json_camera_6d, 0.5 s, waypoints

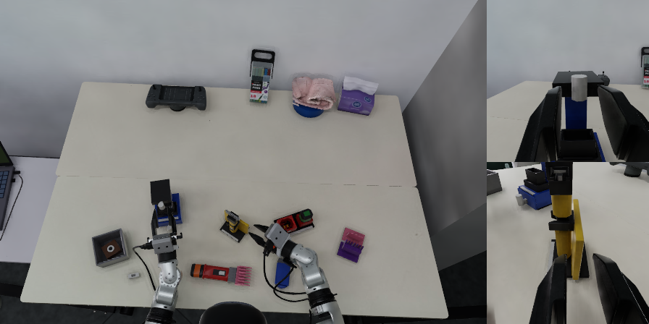R 33 198 1059, -80 -36 48, 56 -73 39, 21. L -220 137 1001, -15 -97 21, 99 -13 10, 29. Camera 1099, 1 -47 -88
{"right": {"position": [0.033, 0.198, 1.059], "rotation": [-0.211, -0.577, -0.789, 0.559, -0.734, 0.387], "gripper": 0.021}, "left": {"position": [-0.220, 0.137, 1.001], "rotation": [0.067, -0.224, -0.972, 0.986, -0.132, 0.098], "gripper": 0.029}}

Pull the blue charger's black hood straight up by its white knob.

{"right": {"position": [0.033, 0.198, 1.059], "rotation": [-0.211, -0.576, -0.789, 0.559, -0.734, 0.387], "gripper": 0.021}, "left": {"position": [-0.222, 0.126, 1.004], "rotation": [0.063, -0.229, -0.971, 0.987, -0.129, 0.095], "gripper": 0.028}}
